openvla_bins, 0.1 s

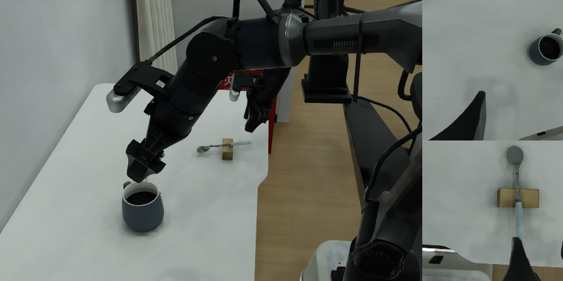R 99 -50 1124, -34 69 64, 0 -68 74, 41. L -91 16 664, -45 57 68, 36 -58 73, 99. Camera 755, 0 -79 -61

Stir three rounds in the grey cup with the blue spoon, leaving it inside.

128 128 128 128 128 128 101 133 127 118 130 120 133 255
